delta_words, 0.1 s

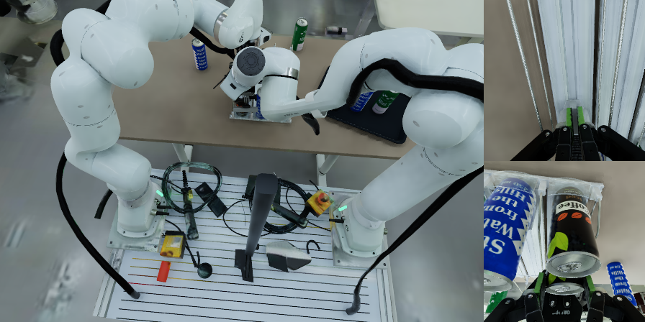R 15 782 701, -1 83 56, -100 1 -3, 53. L 21 855 768, -2 100 -8, 100 1 -9, 10. Camera 907, 1 90 43, 100 -1 0

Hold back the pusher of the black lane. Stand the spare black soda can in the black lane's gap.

R left 1 down 7 near 2 tipaway 0 close 40 L left 1 near 11 tipaway 1 tipright 1 close 10
